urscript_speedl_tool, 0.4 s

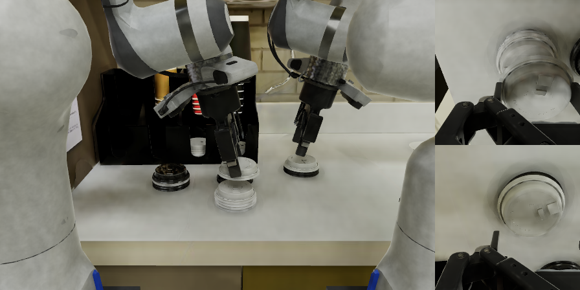R 190 295 793, -25 97 4, -12 1 -99, 87. L 35 276 643, 24 97 -2, 9 0 100, 75. Camera 352, 0 34 94, 100 1 0

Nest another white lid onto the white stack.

speedl(in_tool([0.007, -0.001, 0.028, 0.00, 0.00, 0.00]), a=5) # right
rq_move(0) # right
speedl(in_tool([0.004, 0.000, 0.021, 0.00, 0.00, 0.01]), a=5) # left
rq_move(151) # left
